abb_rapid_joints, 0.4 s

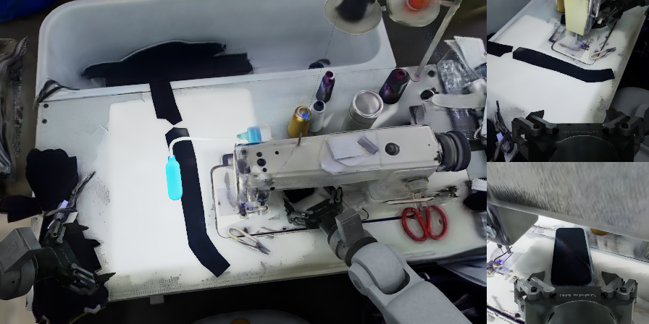R joints -88 57 8 102 23 -15 5, 405 -172 15, 76 29 -59, 36 -93 0, 93. L joints 148 -15 -78 -129 -38 29 30, 281 244 180, 26 -46 -85, -88 -48 -1, 102. Camera 90 -1 1075, 35 -4 -94, -11 -99 0
T_ROB_R: MoveAbsJ [-88.5,56.7,7.7,102.0,22.6,-15.0,4.8], vmax, fine, tool0;
T_ROB_R: g_MoveTo 93.1;
T_ROB_L: MoveAbsJ [147.9,-14.5,-77.6,-128.9,-38.0,29.5,30.4], vmax, fine, tool0;
T_ROB_L: g_MoveTo 101.8;

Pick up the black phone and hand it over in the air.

T_ROB_R: MoveAbsJ [-87.3,57.4,7.0,100.2,22.4,-14.5,4.2], vmax, fine, tool0;
T_ROB_R: g_MoveTo 91.7;
